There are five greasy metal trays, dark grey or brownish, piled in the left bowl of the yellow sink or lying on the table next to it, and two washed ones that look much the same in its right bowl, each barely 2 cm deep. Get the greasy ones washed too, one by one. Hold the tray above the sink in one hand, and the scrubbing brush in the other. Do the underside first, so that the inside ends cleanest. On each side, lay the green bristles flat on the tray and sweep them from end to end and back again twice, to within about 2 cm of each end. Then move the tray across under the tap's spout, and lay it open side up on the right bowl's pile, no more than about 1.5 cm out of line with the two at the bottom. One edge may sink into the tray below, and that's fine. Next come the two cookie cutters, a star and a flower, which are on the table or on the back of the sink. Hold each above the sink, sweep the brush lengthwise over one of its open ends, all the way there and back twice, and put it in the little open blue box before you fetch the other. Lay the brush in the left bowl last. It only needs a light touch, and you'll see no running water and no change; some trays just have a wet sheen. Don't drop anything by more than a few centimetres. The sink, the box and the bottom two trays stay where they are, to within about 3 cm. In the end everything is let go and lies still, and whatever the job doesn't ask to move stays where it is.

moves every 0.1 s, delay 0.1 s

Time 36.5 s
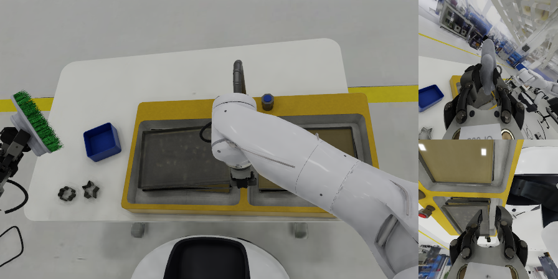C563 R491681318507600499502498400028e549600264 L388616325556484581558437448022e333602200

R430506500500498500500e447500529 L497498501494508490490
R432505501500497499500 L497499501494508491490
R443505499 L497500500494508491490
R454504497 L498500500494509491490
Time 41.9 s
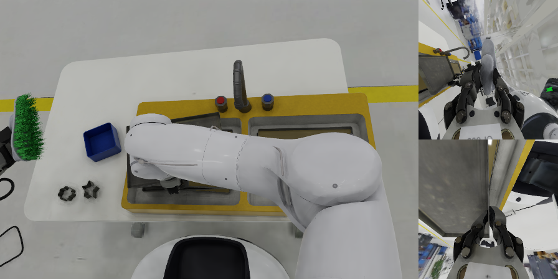C563 R451680319494599511520512403002e529593279 L385616325580474554489405471022e328600216

R512479500514481513499
R510479500514481512499e545495481
R508478502514482512499e541495480 Le506508496
R506479502513482514499 Le507509495
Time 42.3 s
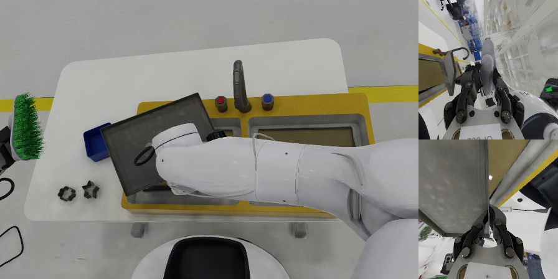C563 R452671319472592527542537417002e546589273 L386617325580475554489405471022e330602215

R505479504513481513499
R506479505514481512499
R503478507514481512499
R502479508514482512499
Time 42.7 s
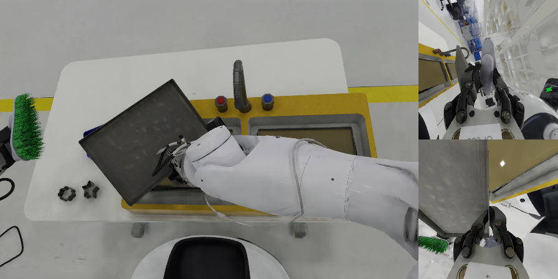C563 R451661319446578532554560442002e557586266 L385617325580474554489405471022e331604214

R500478511514482512499 Le505507497
R500479512514481512499 Le506508496
R498479514515481512499 L512500507
R497479515515481511499e498502501 L525502512
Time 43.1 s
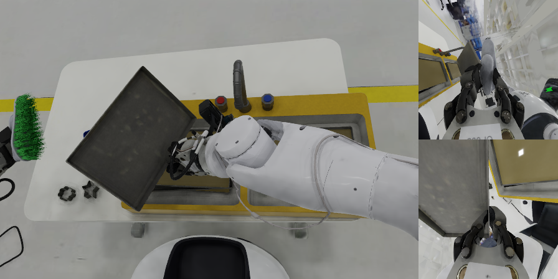C563 R449651321425560528554580472002e560583264 L387617326580475555490405471022e334607215

R494479515514481511499e493505505 L544502519
R490478516514481513499 L555503524
R489479517514481512499 L560501526
R489479518514481511499 L560500526
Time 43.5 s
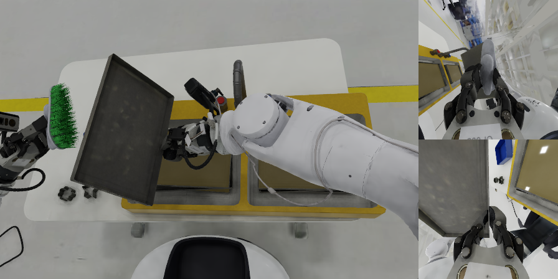C563 R446643324412545516545589501002e557585267 L404620332580476555490405472022e340614220

R489481516512484510499 L549500522
R490485513510488508499 L538500517
R494492507505494504499 L519500511
R497496503 L507499504
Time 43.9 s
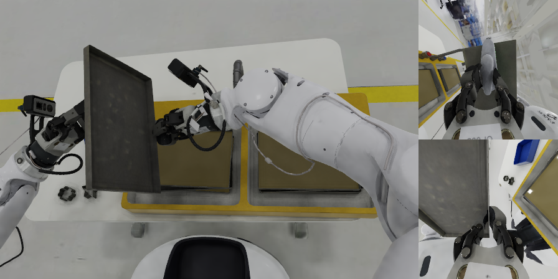C563 R443637328405532503532592524002e549587273 L422620339580474554489405471022e349621227

R499497501
R499497501
R499497501
R499497501
R499497501
R499497500
R500498500
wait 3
L506499500496500499490
L513498501492501499490
L515495499495502499490
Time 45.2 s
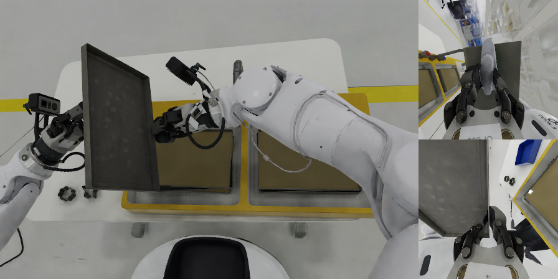C563 R443636328405532503532592524002e548587273 L424621341580477556489403477022e350622228

L513495498
L510495498
L507497498
L507500484
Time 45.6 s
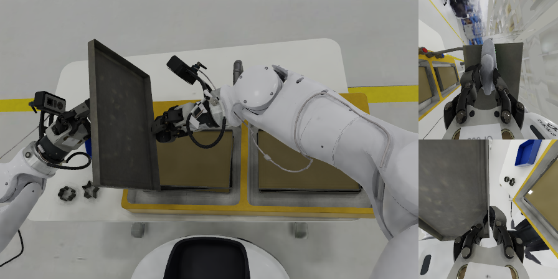C563 R443636329405532503532592524003e548587273 L426620341580478556489403478022e350622227

L509503470
L511508451
L511510440
L511512439
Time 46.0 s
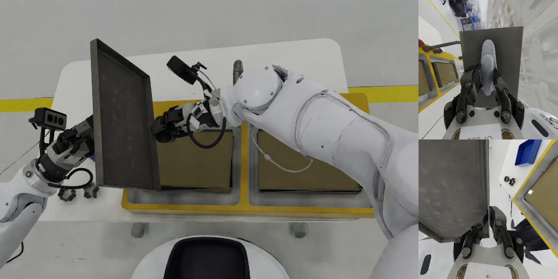C563 R443636329405532503532592524003e548587273 L429622325580477556489403477022e347620217

L510511443
L506507463
L503503481
L499496508
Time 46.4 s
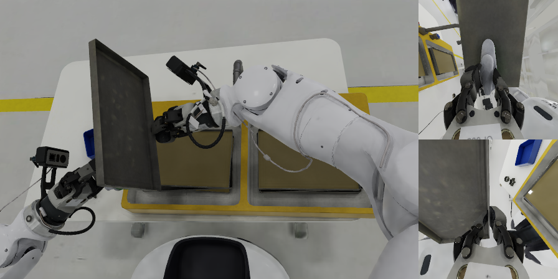C563 R443636328405532503531592524003e548587273 L431626310580478555488403478022e345617208

L497493525
L494488545
L493486555
L493483557
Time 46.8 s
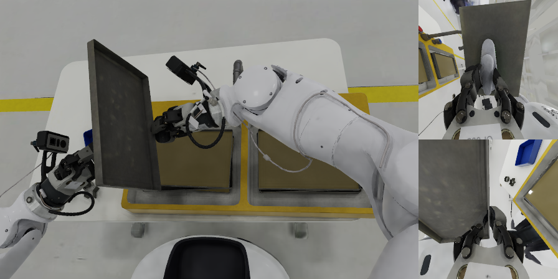C563 R443636329405532503531592524003e548587273 L429624325580479556488403479022e347620216

L494484554
L497488534
L500491516
L504500489
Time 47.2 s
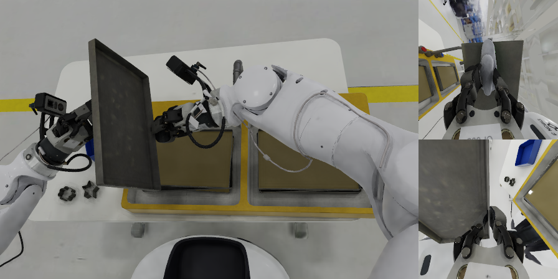C563 R443636329405532503531592524003e548587273 L427620340580478556489403478022e350622227

L507504472
L510508451
L511510440
L511512439
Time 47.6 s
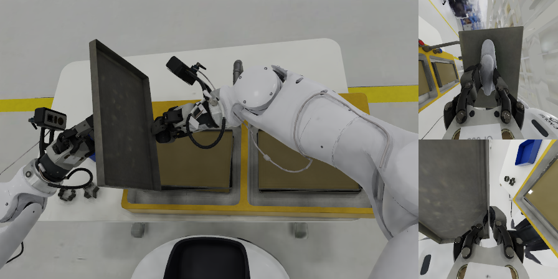C563 R443636328405532503532592524003e548587273 L429622325580477556488403477022e347620217

L510512443
L506507463
L503503482
L498496509
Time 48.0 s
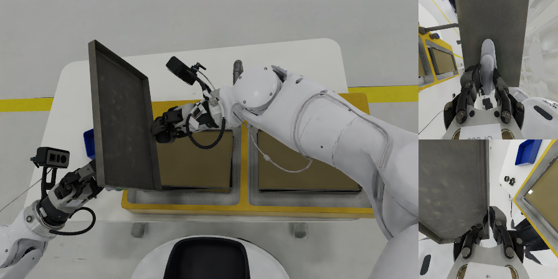C563 R443636328405532503532592524003e548587273 L431626310580478555488403478022e345617207

L496493525
L493488545
L493486556
L493484558
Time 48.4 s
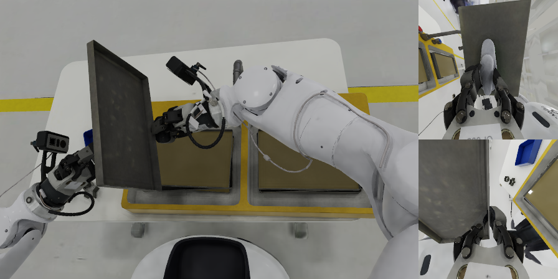C563 R443636328405532503532592524003e548587273 L429624325580479556488403479022e347620216

L494484553
L497488533
L500492515
L502497503
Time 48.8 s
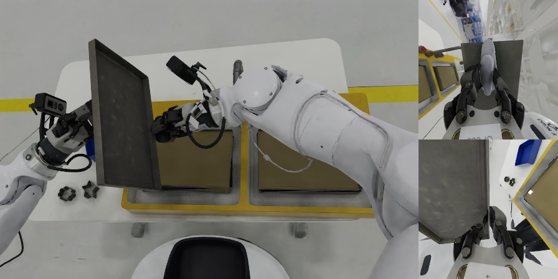C563 R443636329405532503532592524003e548587273 L427620340580478556489403478022e350622228

L503498500
L503498499
L503498498
L503498498
L503498498
L503498498
L503498498
L488501497
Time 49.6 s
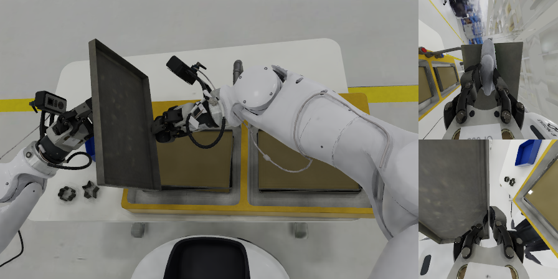C563 R443636329405532503532592524003e548587273 L427620341580478556489403478022e350622229

R500500501 L474504496
R501501522506507495498 L461490512504504509490
R502502543511515490499 L457472527508507518490
R503497552515518489499 L456456537515506522490
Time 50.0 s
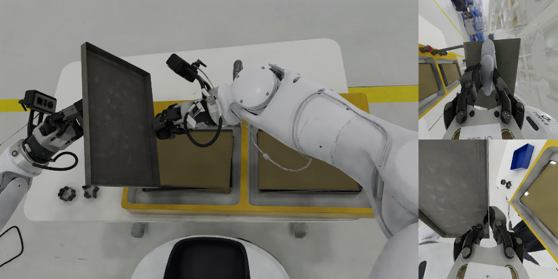C563 R443637334408537511538589526002e548586273 L418619342585482550494403476022e345618231

R503496550516517490499 L461458535517505523490
R503496546516516491499 L468465528518502522490
R502496542515514492499e494502503 L472467523519500522490
R501496537515513494499e494506502 L478474514519499521490
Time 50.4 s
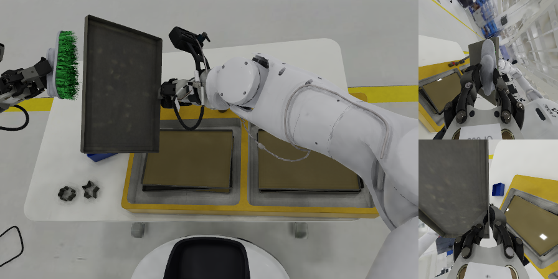C563 R445638354420545541558575532002e547582275 L405604354591499542521414453022e339607245

R501495535515513497499 L481476509520497520490
R502497528514512497499 L487481502520496519490
R503497525514512497499 L492483498521495519490
R503498520513511499499 L498489493521494518490
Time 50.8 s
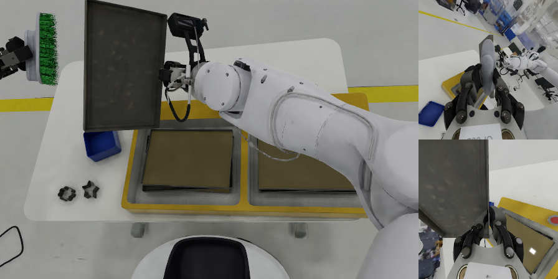C563 R446636367433539564569563535002e545584276 L399595357587512548545440433022e334601246

R504498517513511500499 L502494489520493517490
R505499513512511500499 L507499485519492517490
R505499510512510501499 L510502484519492517490
R506499507511510503499 L515505482520492516490
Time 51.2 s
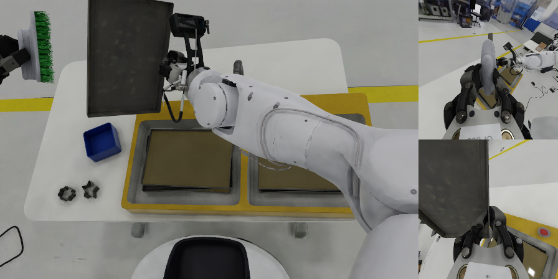C563 R448634375446524581576555535002e542589276 L401593352576515564565481427022e330600236

R508501506511510503499 L517508482520491515490
R509501503511511504499 L521512481520491515490
R510500501510511505499 L523514482520492514490
R510500498510511506499 L526517484520492513490
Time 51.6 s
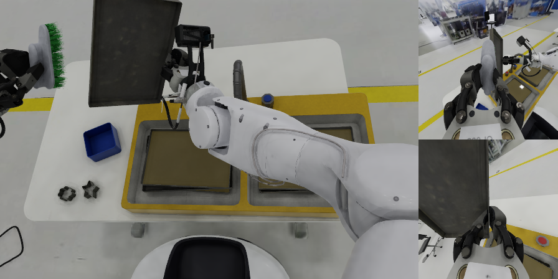C563 R452633376458507590578554532002e540595274 L408595346562508578576520438022e331604227

R511500497510511506499 L528520485520492512490
R512501494509512507499 L530522487520493512490
R513501492509512507499e491525488 L529524489521493511490
R512501489508512508499e489526486 L529525494522493510490
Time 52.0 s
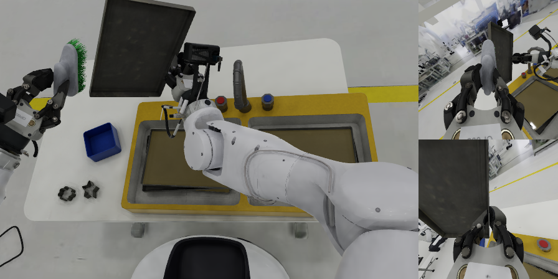C563 R456632374471492595578556528002e537602271 L417601341553493585576548456022e337611223

R514502488508513509499 L529528497521493510490
R514502486508514509499 L528527502522493509490
R513502484507514510499 L528526505523494509490
R512501481506515510499 L529527511524495508490
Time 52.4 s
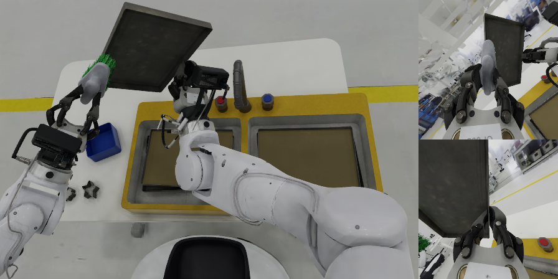C563 R462631368494476597574564520002e531612266 L429612339546467583570571489022e352622227

R513501480506515510499 L529526515525496507490
R510501484505513508499 L525522519520497505490
R508502487504510507499 L522518521514498503490
R504500493502505504499e491511489 L512508515508499501490
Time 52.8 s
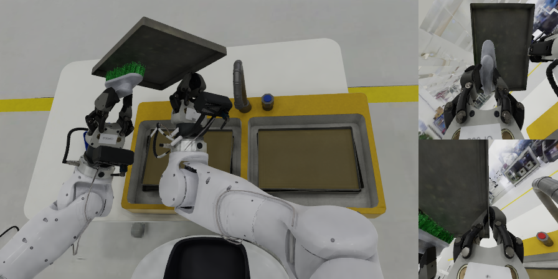C563 R467630362513470594570571513002e525617262 L439620343546448572566574512022e366629235

R502501498e497507492 L505503507e514503505
R504501501 Le506502497
L498501501
L498502500
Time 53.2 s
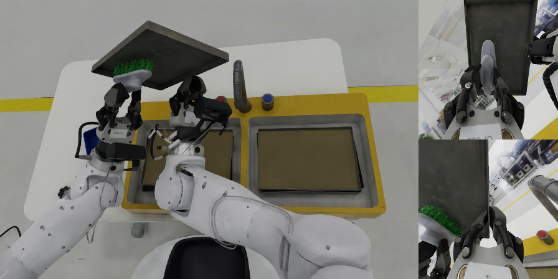C563 R467631361516470594568572512002e523620260 L441621346545444570565574516022e373630239

L498502500
L498501500
L498501501
L498501501
L498501501
L498501500
L498501500
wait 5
L500500507
L500499514
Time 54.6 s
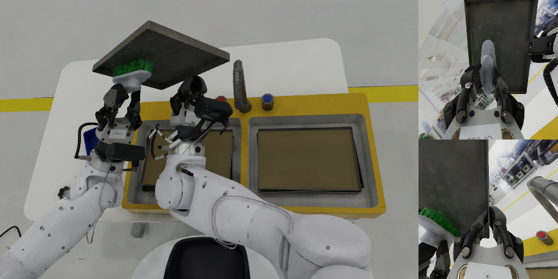C563 R467631361516469594568572512002e523620260 L441622346545445570565574516022e373630240

L498498516
L496499514
L495501510e509501503
L496501506e509502499
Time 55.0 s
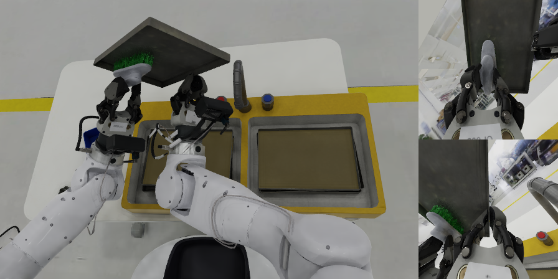C563 R468630361517469594568572512003e523620260 L440622351546445569565574516022e375629243

L506493500
L517485496
L532473490
L540466487
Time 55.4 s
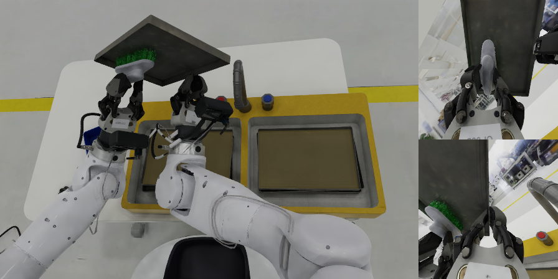C563 R468630361517469594568572512003e523620260 L444619351545446571564575516022e378630241

L542464485
L538467486e516504493
L525479491e513503495
L511489496
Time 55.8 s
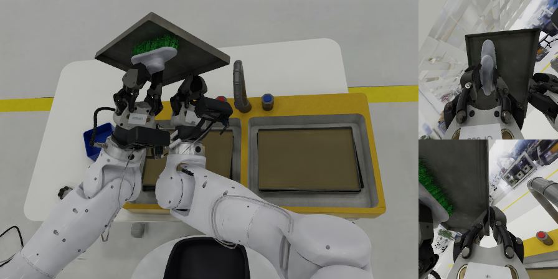C563 R468630361517469594569572512003e523620260 L458607345546445570565575516022e381631239

L493505502
L483514505
L468527511
L461532515
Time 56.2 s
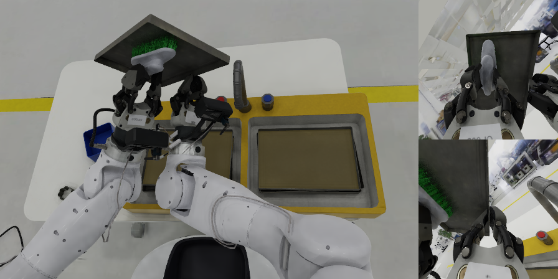C563 R467631361516469594568572512003e523620260 L455609346546444569566573516022e381631239

L459533515
L462530514
L476519510
L488509506
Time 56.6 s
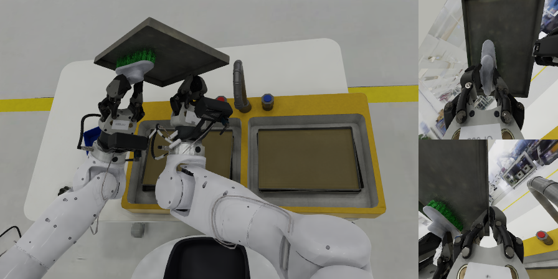C563 R467631361516469594568572512003e523620260 L441621351546445570566574516022e378630241

L506493499e506502495
L517484496e508504491
L531472491
L539466488
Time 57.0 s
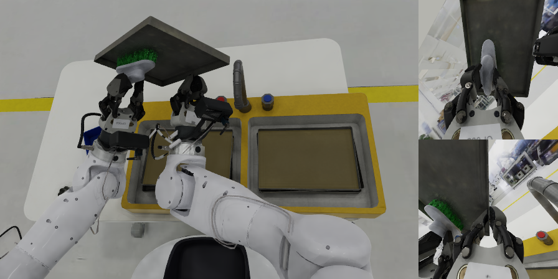C563 R468630361517469594568572512003e523620260 L445618350545446571564575516022e380631240

L542464485
L538467486
L524479491
L513488495
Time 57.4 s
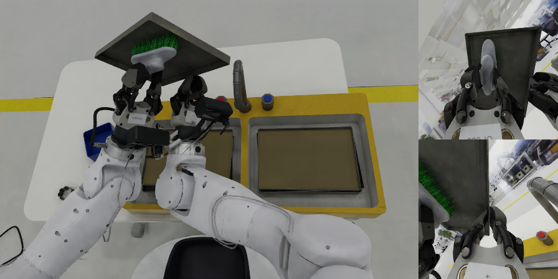C563 R468630361517469594568572512003e523620260 L459606345545445570565574516022e383632237

L495505501
L484514505
L468527511
L460532514
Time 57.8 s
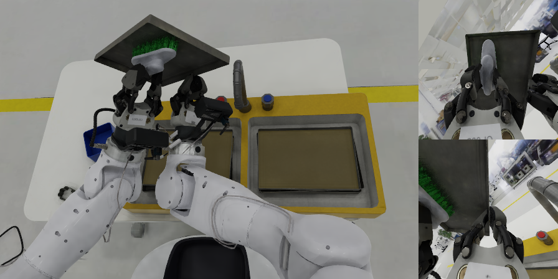C563 R467630361516469594568572512003e523620260 L455609346546444570566574516022e383632238

L459533515
L463531514
L477519510
L489509506
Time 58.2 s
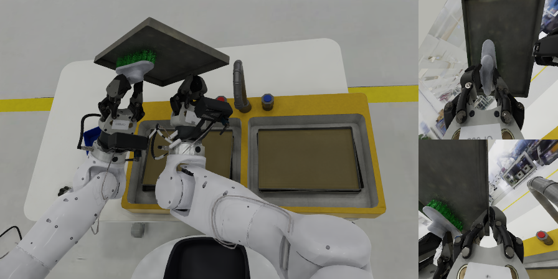C563 R467630361516469594568572512003e523620260 L440622351546445570565574516022e379630241

L497500502
L498499502
L499499501
L499499501
L499499501
L499499501
L499499501
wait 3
L497501490
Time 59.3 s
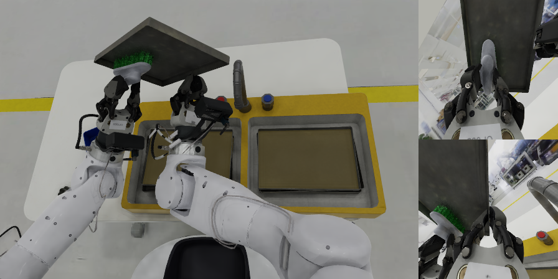C563 R468630361517469594568572512003e523620260 L440622352546445570565574516022e378630240

L495502480
L495507470
L495508466
R496510492494500502499e499510486 L495508466
